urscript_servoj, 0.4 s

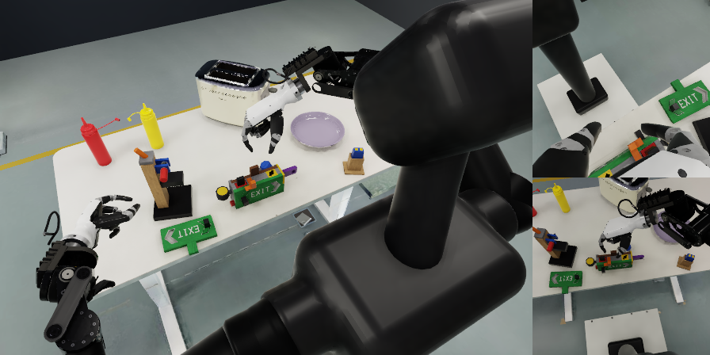R joints 104 -19 -14 52 -66 29 43, 412 11 245, -54 39 -75, 55 84 3, 38, tips -21 113 186, -21 171 203, -34 117 152, -55 123 145, -76 129 139. L joints -1 49 -98 -92 41 -26 27, 438 328 204, 27 -95 -15, 93 30 -23, 28, tips 21 131 171, 22 195 183, 30 145 130, 52 150 125, 74 154 119. Camera -105 274 811, 58 -31 -75, -47 -88 0
servoj([1.8104, -0.3271, -0.2379, 0.9107, -1.1538, 0.5137, 0.7583]) # right
rq_move(153) # right
set_thumb([-0.021, 0.113, 0.186]) # right
set_index([-0.021, 0.171, 0.203]) # right
set_middle([-0.034, 0.117, 0.152]) # right
set_ring([-0.055, 0.123, 0.145]) # right
set_little([-0.076, 0.129, 0.139]) # right
servoj([-0.0138, 0.8578, -1.7034, -1.6095, 0.7188, -0.4585, 0.4639]) # left
rq_move(181) # left
set_thumb([0.021, 0.131, 0.171]) # left
set_index([0.022, 0.195, 0.183]) # left
set_middle([0.030, 0.145, 0.130]) # left
set_ring([0.052, 0.150, 0.125]) # left
set_little([0.074, 0.154, 0.119]) # left

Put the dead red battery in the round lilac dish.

servoj([1.8231, -0.2718, -0.2717, 0.9879, -1.3982, 0.1457, 0.7280]) # right
rq_move(136) # right
set_index([-0.021, 0.170, 0.203]) # right
servoj([-0.0075, 0.8998, -1.6677, -1.6103, 0.6964, -0.4297, 0.4274]) # left
rq_move(166) # left
set_thumb([0.021, 0.132, 0.171]) # left
